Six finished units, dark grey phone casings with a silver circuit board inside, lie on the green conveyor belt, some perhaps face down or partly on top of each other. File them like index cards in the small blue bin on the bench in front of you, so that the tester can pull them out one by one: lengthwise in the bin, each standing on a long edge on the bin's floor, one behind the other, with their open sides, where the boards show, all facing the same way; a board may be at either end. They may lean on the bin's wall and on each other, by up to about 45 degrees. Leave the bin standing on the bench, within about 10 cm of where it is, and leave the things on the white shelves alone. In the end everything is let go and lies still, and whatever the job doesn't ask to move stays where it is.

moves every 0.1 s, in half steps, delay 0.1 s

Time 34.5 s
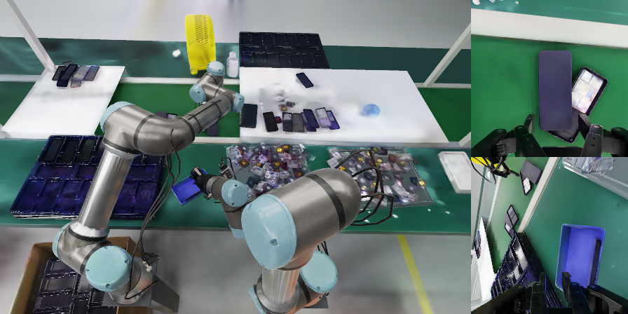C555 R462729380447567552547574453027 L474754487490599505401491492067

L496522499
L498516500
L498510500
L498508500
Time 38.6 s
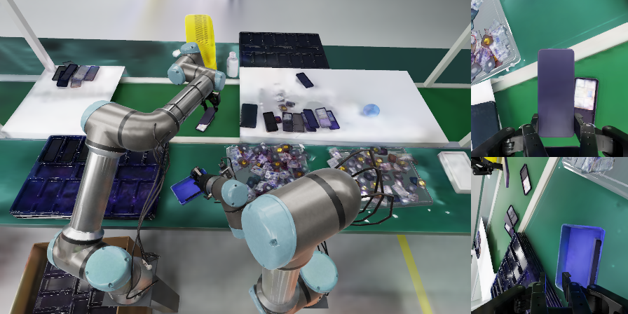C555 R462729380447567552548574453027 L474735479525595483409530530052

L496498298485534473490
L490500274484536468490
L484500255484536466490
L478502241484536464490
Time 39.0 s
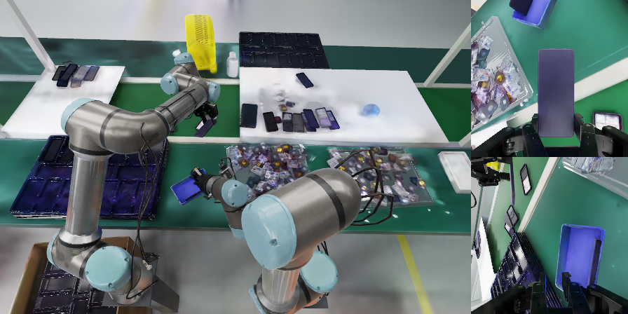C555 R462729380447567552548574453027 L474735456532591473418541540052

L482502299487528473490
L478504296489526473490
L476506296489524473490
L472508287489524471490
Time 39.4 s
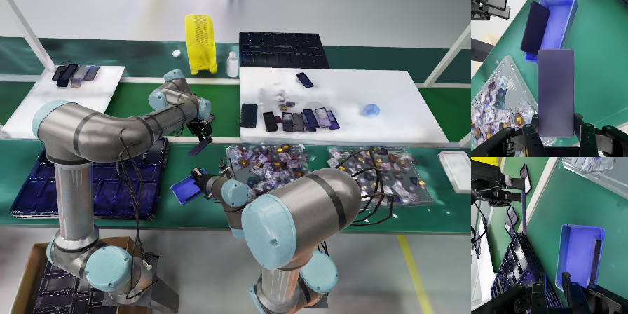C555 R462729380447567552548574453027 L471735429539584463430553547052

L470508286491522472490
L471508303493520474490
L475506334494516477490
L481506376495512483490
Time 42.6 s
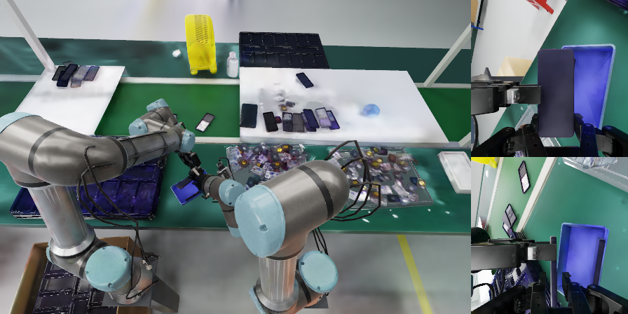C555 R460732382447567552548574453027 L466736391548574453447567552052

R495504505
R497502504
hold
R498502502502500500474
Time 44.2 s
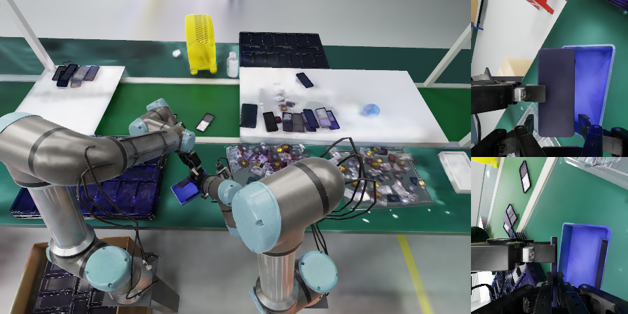C555 R459733383447567553547575453009 L466736391548574453447567552067

hold
L493492505
L488484510
L490460539
L494438564
L500416594
L503402613
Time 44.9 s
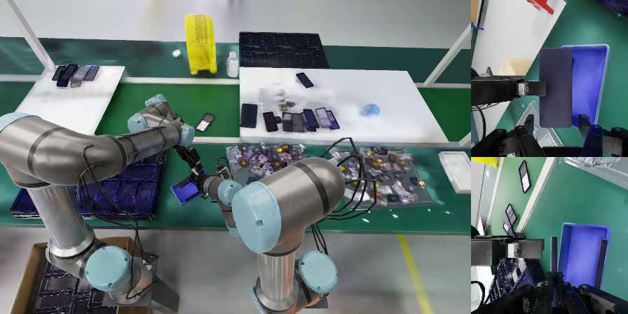C555 R459733383447567553548574453009 L465732395548574453447567552067

L504392627
L505386633
L506398619
L504412605
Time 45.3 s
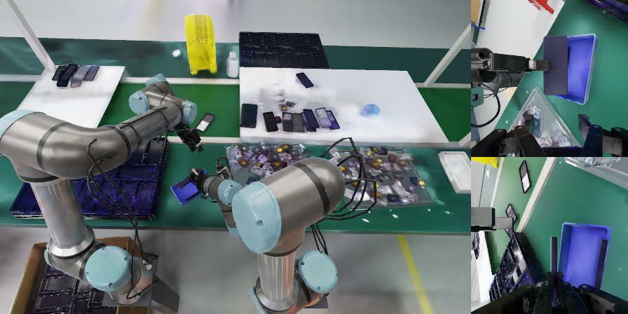C555 R459733383447567553547575453009 L465720410548574453447567552067

L503438572
L502462545
L501480525
L500490510
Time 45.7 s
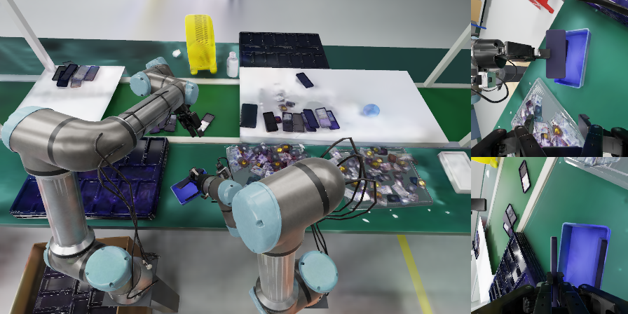C555 R459733383447567553547574453009 L466711420548574453447567552067

L501496504
hold
hold
hold
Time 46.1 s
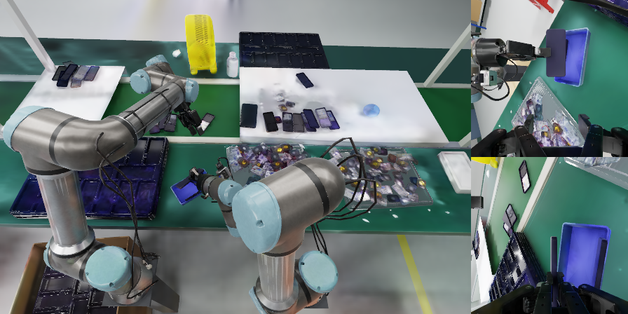C555 R459733383447567553547575453009 L466710421548574453447567552067

R500500500488502490492
R502502498477506481492
R502502498467508471492
R502500498460512466492
R503500496457512461492
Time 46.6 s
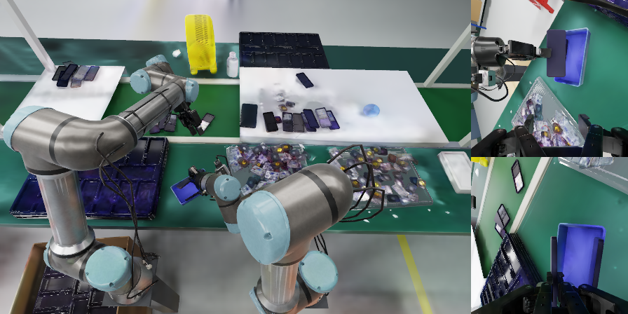C555 R459733383453574548551567447009 L466710421548574453447567552067

R503498494455512461492
R505498495455512459492
R505498493455512459492
R505496493455514459492
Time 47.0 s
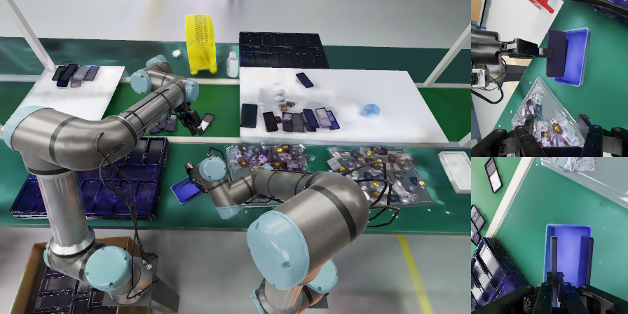C555 R460734383468588535557547433009 L466710421548574453447567552067

R505496495455514459492
R503496494465510469492
R503498496476506479492
R501498496486504487492
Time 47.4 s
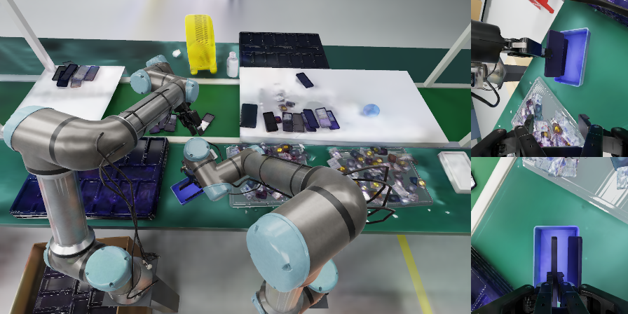C555 R460734382484597519559525423009 L466710421548574453447567552067

R500500498493502493492
hold
hold
hold
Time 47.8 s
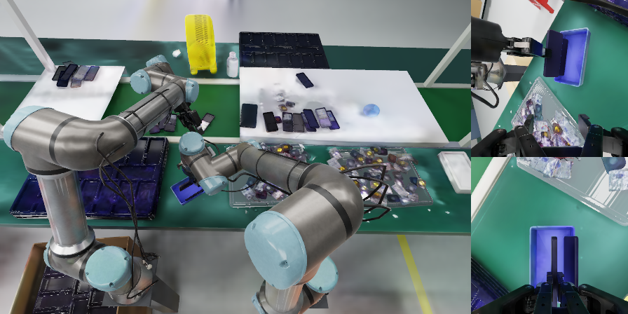C555 R460733382488598515559519422009 L466710421548574453447567552067

hold
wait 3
R505508493
R509518487
R514522482
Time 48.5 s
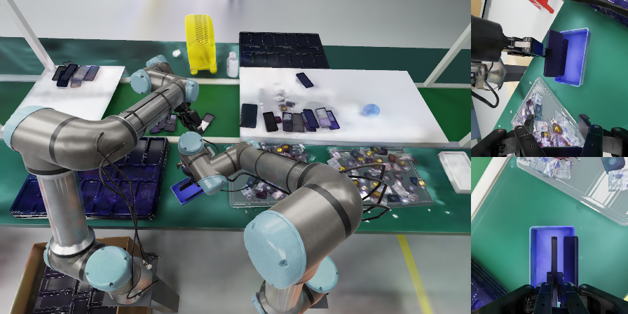C555 R460734382489598515559519422009 L466710421547574453447567552067

R511530486
R508536489
R505540495
R503540496
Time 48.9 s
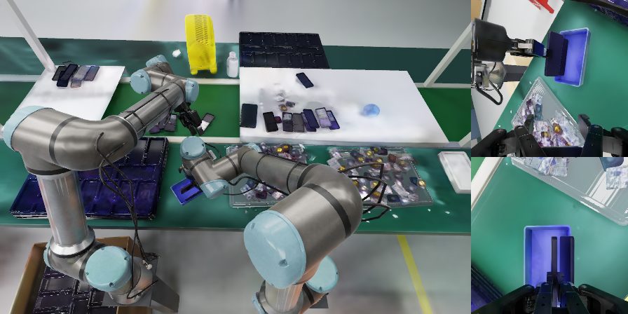C555 R461736380489598515559519422009 L466710421548574453447567552067

R502544498
R500544498
R500540498
R500534498
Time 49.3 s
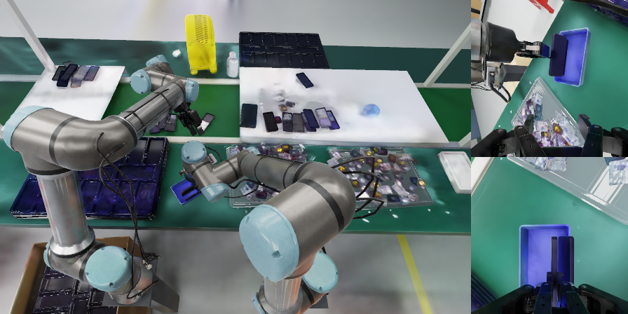C555 R462742380489598515559519422009 L466710421548574453447567552067

R500528498
R500522498
R500520498
R500514498
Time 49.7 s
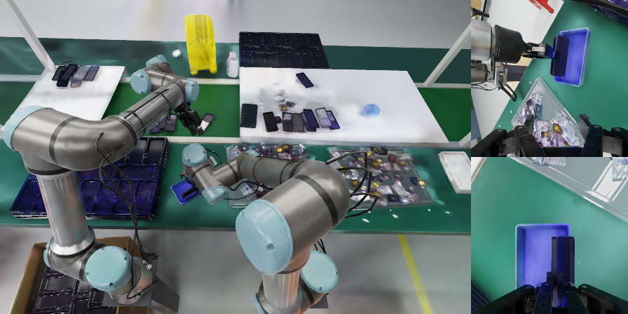C555 R462745380489598515559519422009 L466710421548574453447567552067

R502512500
R502508500500500500514
R502506500500500500506
R502504500500500500506
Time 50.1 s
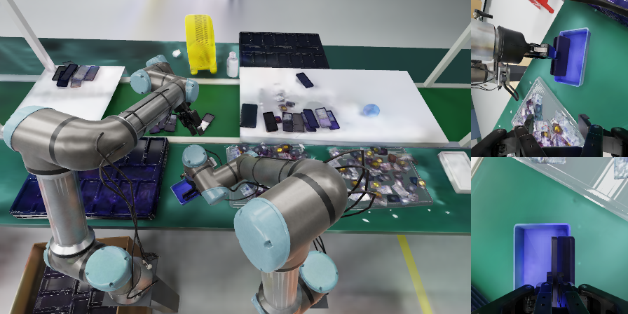C555 R462747380489598515559519422009 L466710421548574453447567552067

R500502498500500500506
R505498495
R508492491500500500495
R511478486
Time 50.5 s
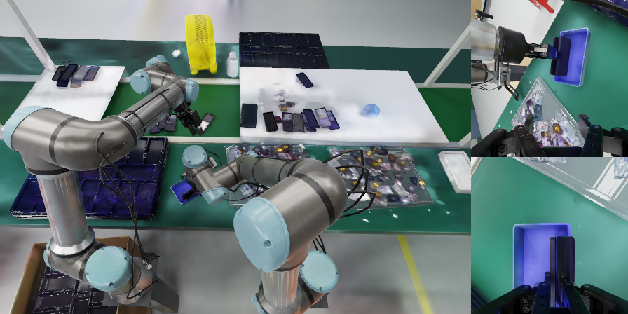C555 R462747380489598515559519422014 L466710421548574453447567552067

R513464484
R508454489510498510500
R504446499523494521500
R499444506533490529513
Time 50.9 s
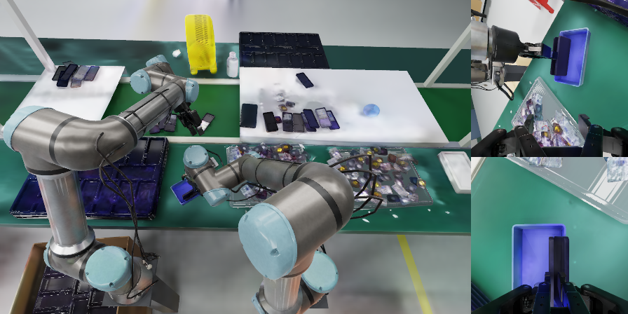C555 R463744378488598517559521422014 L466710421548574453447567552067

R494442511540488536513
R493444513543488539513
R491444513545486539513
R491446513545486539507
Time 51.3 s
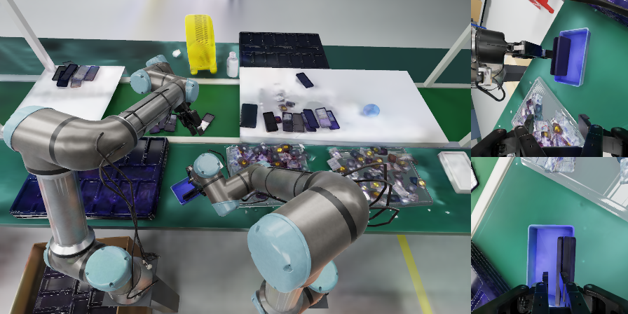C555 R463738379474592530558540429023 L466710421548574453447567552067

R492448511545486539500
R494452509547486542500
R494456509547486542500
R497468506535490531500
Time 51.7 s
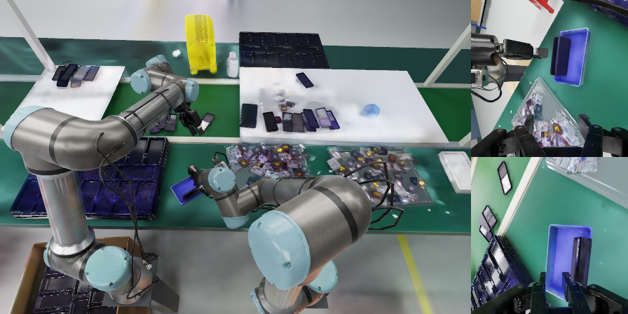C555 R461732381457579545553562442027 L466710421548574453447567552067

R498478502524494521500
R500486500514496511500
R500492500507498505500
hold
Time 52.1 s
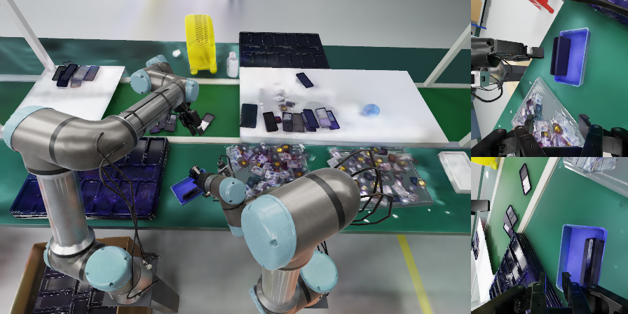C555 R461729381448568552548574452027 L466710421548574453447567552067

hold
hold
L499510516503500505500
L499538557507498516500
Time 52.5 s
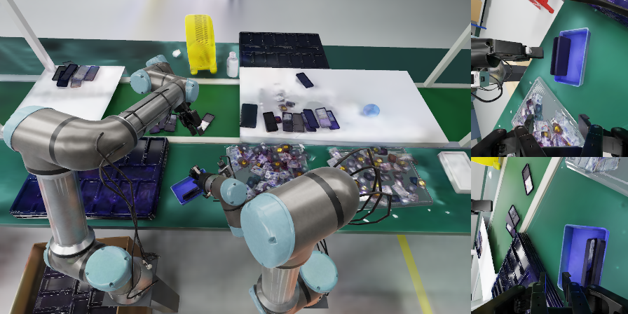C555 R461728382447567552548575453027 L466710421548574453447567552067

L499578620516494534500
L504624690526486554500
L506660756538478568500
L506634715532480557500
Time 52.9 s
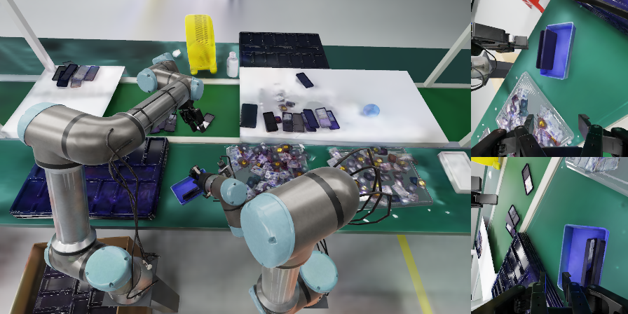C555 R461728381447567552548574453027 L466718433539582458438557554067

L508648746541472561500
L508608679531478543500
L511618706540472548500
L513622716544468547500
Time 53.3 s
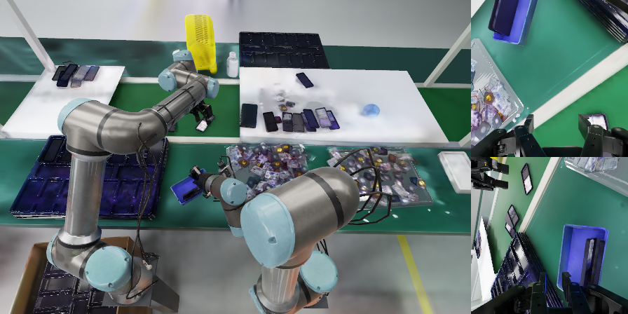C555 R461728381447567552548574453027 L467735461521595475422532554067

L514618714546464546500
L512598682542468537500
L509568624530478526500
L506542574517486516500
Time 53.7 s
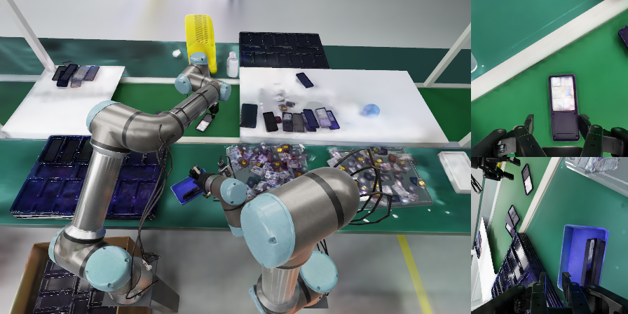C555 R461728382447567552548574453027 L468748485505600494412507546067

L503524539509492508500
L503514519504496503500
L500508508
L501506504
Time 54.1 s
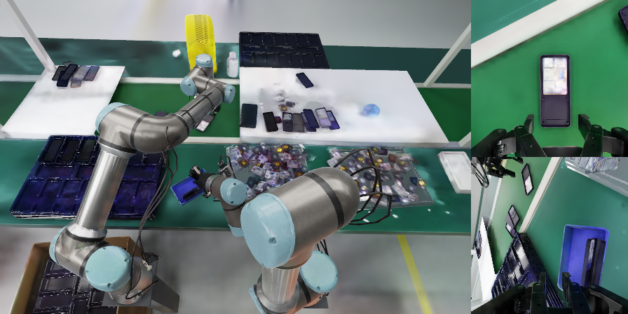C555 R461728382447567552548574453027 L468751492500600499410501543067

hold
hold
hold
hold
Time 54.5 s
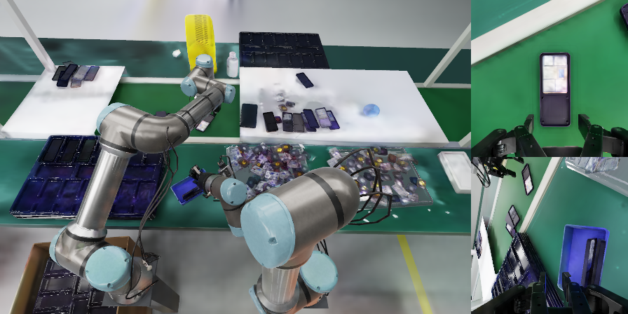C555 R461728382447567552548574453027 L469752492500600500409500542067

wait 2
L498508498
L498518500
L498528500
L498538500
L498538500
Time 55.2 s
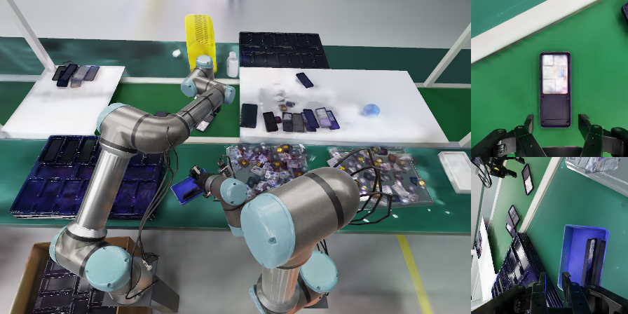C555 R461728382447567552548574453027 L469754492500600500409500542067

L498536500
L498530498
L498524498
L500516498
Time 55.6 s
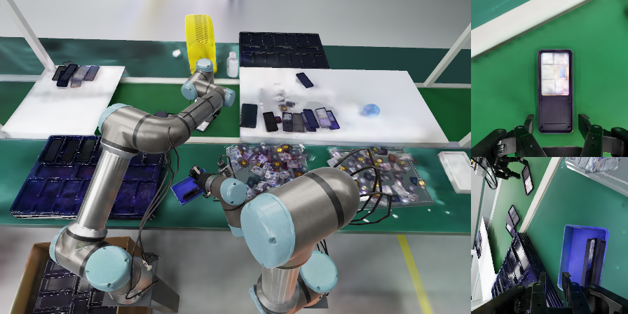C555 R461728382447567552548574453027 L468758492500600500409500542067

L500512500
L500508500
L500506500
L500504500500498500468
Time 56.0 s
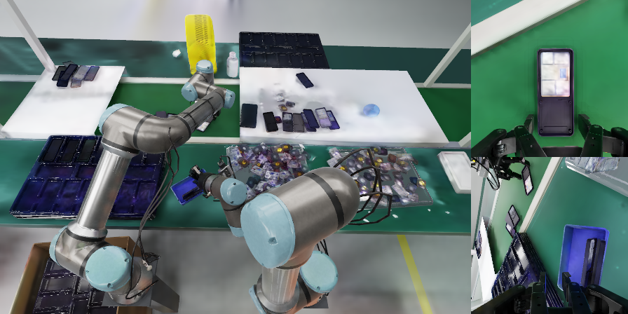C555 R461728382447567552548574453027 L468759492500600500409500542067

L500502500500498500468
L500502500500498500468
hold
L500500500500500500483
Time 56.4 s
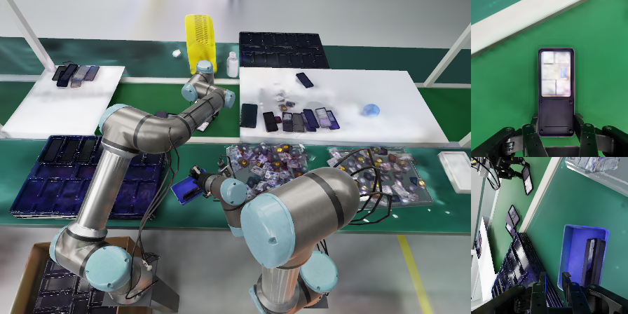C555 R461728382447567552548574453027 L468759492500600500409500542052

L500500500500500500483
L500494500500500500483
L500490498
L498472498
L498456498
L500434500494508489490
L502418500486514477490
L504412501478518467490
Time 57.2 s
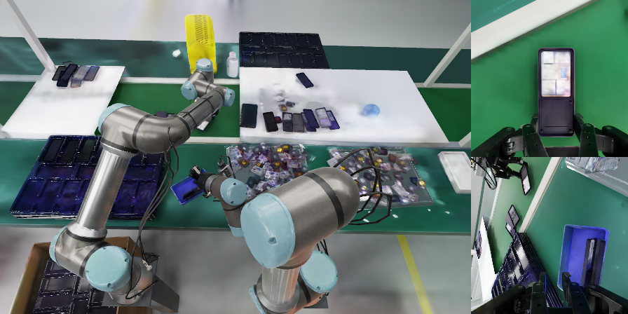C555 R461728382447567552548574453027 L468756492501600498409502542052

L504412499473522460490
L504420499469524457490
L503424496470524456490
L503430496468526453490
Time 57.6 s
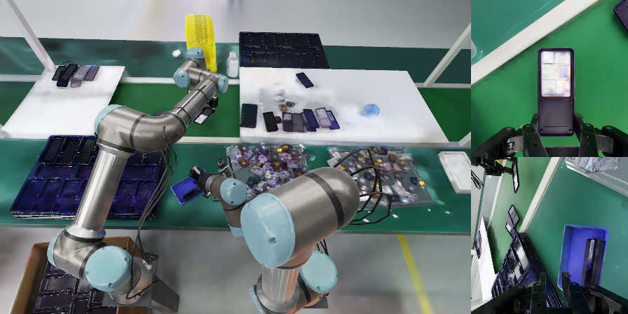C555 R461728382447567552548574453027 L469746492516598487415520549052

L503434496468526453490
L501452496477520463490
L501466496485512475490
L499480496492506486490
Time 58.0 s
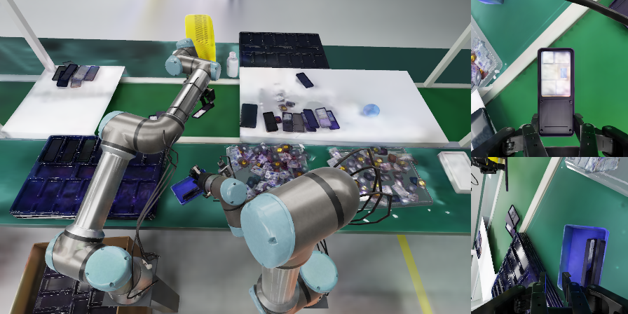C555 R461728382447567552548574453027 L469739492531591473426541553052

L498490498495502493490
L498494500
hold
hold
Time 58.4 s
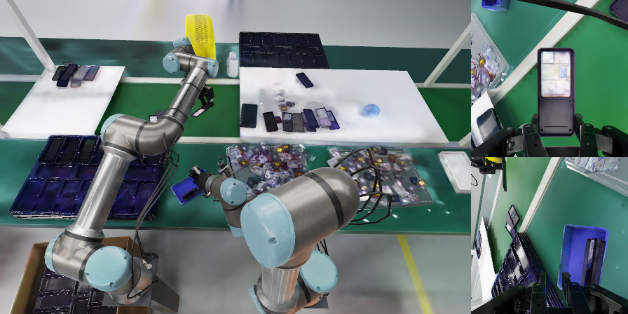C555 R461728382447567552548574453027 L469737491535589470428546553052

hold
hold
hold
hold
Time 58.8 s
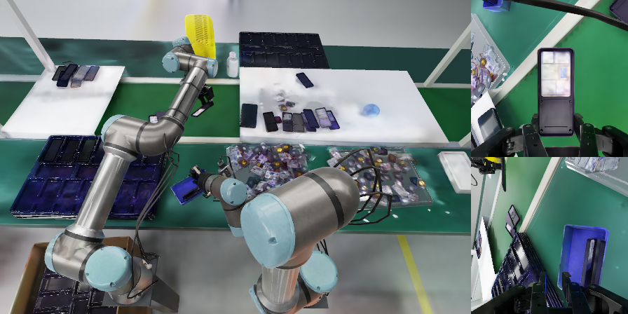C555 R461728382447567552548574453027 L469737491535589469429546553052

L502500498
L505498495
L509494485500502498490
L513484476499504496490
L517480463499504496490
L520478449497504493490
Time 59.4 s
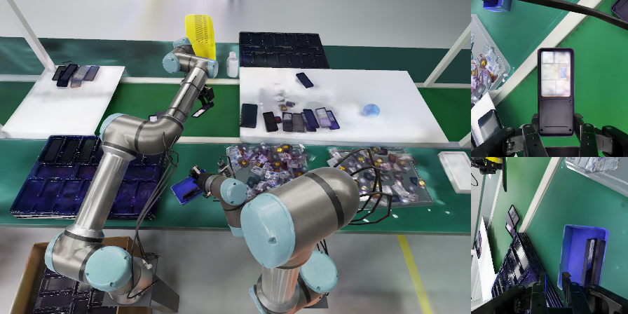C555 R461728382447567552548574453027 L470737490535588469429547553052

L523476433496504491490
L522474417496506491490
L522474398494506489490
L519476379494506489490
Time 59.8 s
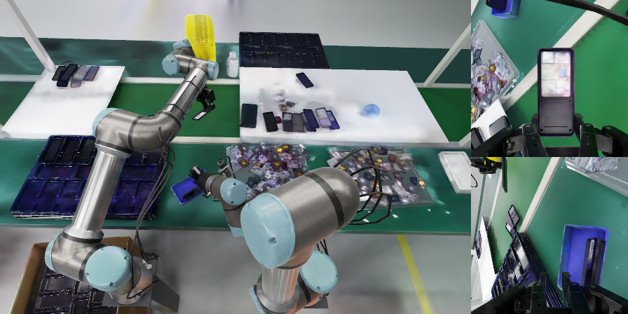C555 R461728382447567552548574453027 L472735483537587467431550553052

L515478360492506488490
L510482341492506488490
L503486323492508488490
L498490308492508488490
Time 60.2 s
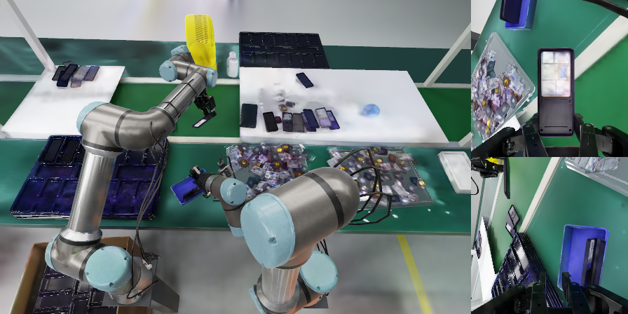C555 R461728382447567552548574453027 L474732467540584463435554553052

L492494297492508488490
L486498288492506488490
L479504282492506488490
L473508279492506488490
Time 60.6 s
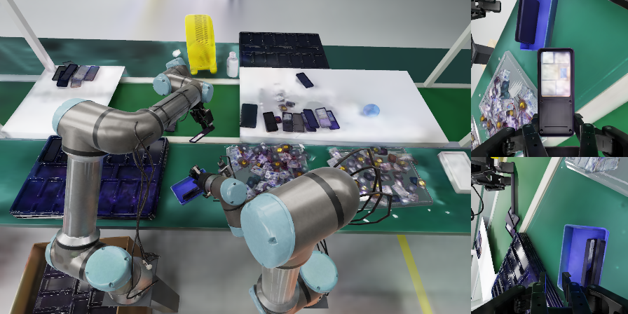C555 R461728382447567552548574453027 L473732443543581459439559553052

L470512283494506489490
L469514292494504489490
L468516306494504489490
L468516325496504491490
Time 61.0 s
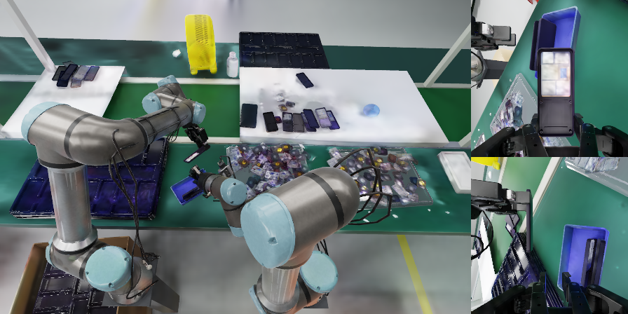C555 R461728382447567552548574453027 L470733417545577456443563553052

L470514350495504493490
L475512377497502493490
L482508411
L489506443
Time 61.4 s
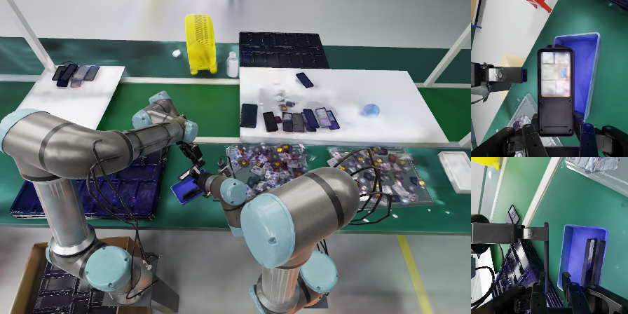C555 R461728382447567552548574453027 L466735398547575453446566552052

L494502468
L499500484
L502498492
L501498496
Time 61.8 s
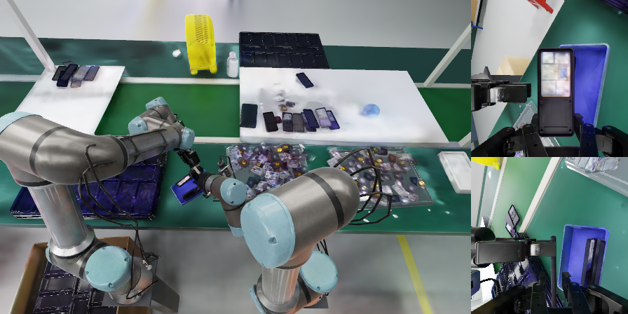C555 R461728382447567552548574453027 L465736393548574453447567552052

L502498500
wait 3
R496506501
R493510505
R491514506
R491512506
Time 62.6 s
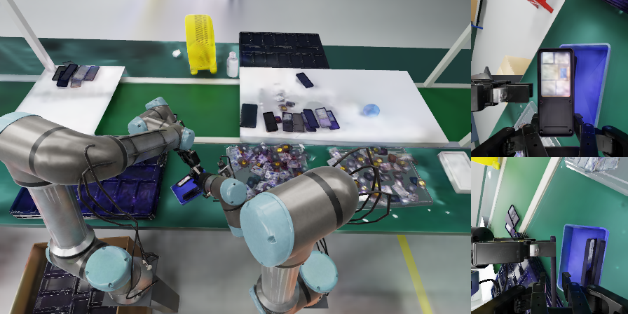C555 R461729382447567552548574453027 L465736393548574453447567552052

R491512506
R490510508
R490510508
R490510508
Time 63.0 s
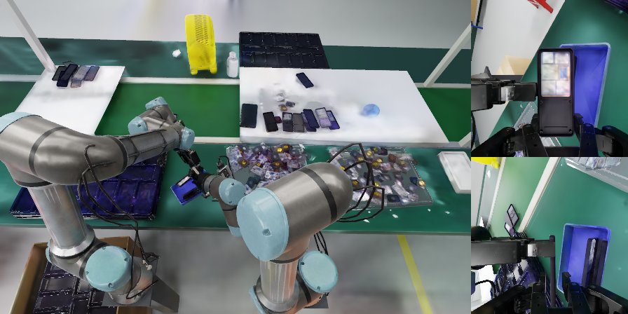C555 R460730383447567552548574453027 L465736393548574453447567552052

R493508507
R493508507
R493508507
R493506505
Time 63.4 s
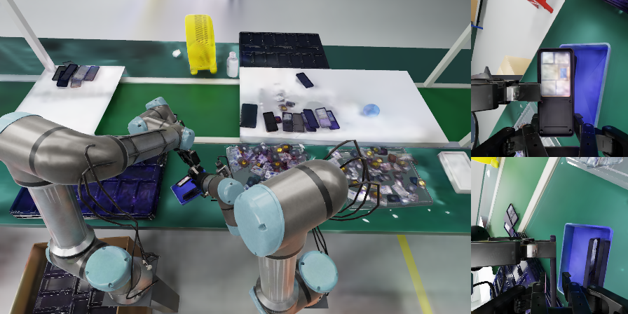C555 R459731383447567552548574453027 L465736393548574453447567552052

R495504503
R497504504
R498502502500500500474
R498502502500500500474
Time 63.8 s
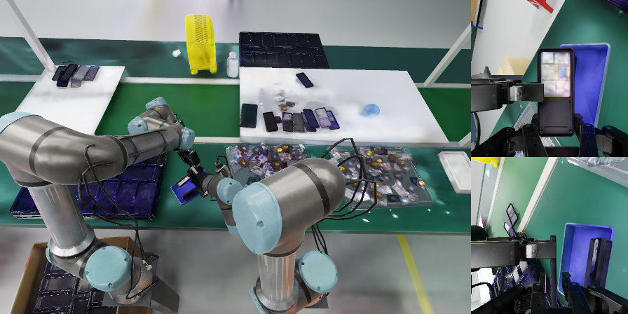C555 R458732384447567552548574453027 L465736393548574453447567552052

R498500502500500500474
hold
R500500500500500500482
R500500500500500500492
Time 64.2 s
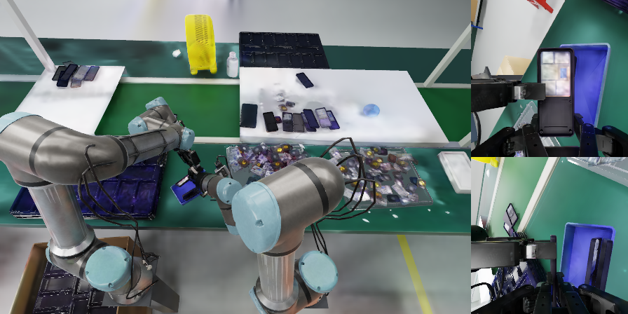C555 R458732384447567552548574453009 L465736393548574453447567552052

R500500500500500500492 L500498500500500500515
R500500500500500500492 L500498500500500500515
L500498500500500500515
L500498500500500500515
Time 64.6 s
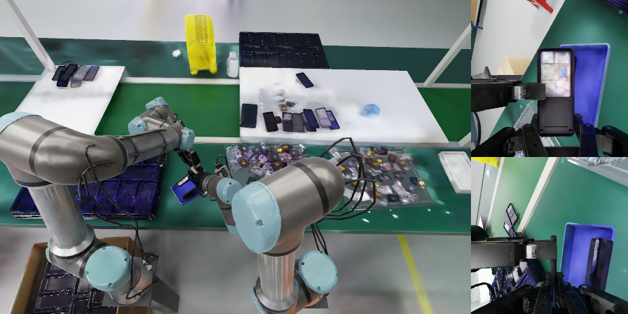C555 R458732384447567552548574453009 L465736393548574453447567552052

L498496500500500500509
L498496502
L497494504
L497494506
